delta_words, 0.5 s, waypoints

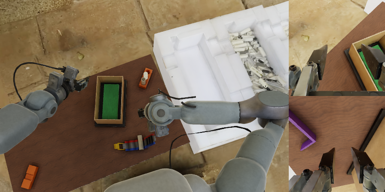R -3 1188 309, -22 94 26, -95 -14 -29, 26. L -259 1095 442, 28 71 65, 92 -1 -40, 52. Camera 1447, 0 95 30, 100 0 0

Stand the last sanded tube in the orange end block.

R left 14 up 1 near 56 tipnear 30 cw 4 tipright 12 close 1 L right 0 tipaway 0 open 1
